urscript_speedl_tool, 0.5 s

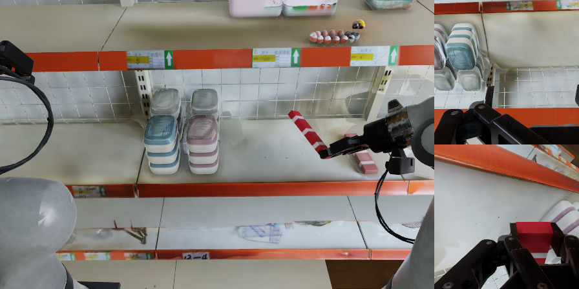R 278 604 631, -70 66 26, -68 -52 -52, 39. L -376 297 502, 4 87 49, -100 2 4, 87. Camera 706, -2 67 75, 100 2 0

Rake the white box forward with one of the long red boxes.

speedl(in_tool([-0.039, 0.113, 0.062, -0.21, -0.10, 0.38]), a=5) # right
rq_move(254) # right
speedl(in_tool([0.000, 0.000, 0.000, 0.00, 0.00, 0.00]), a=5) # left
rq_move(0) # left
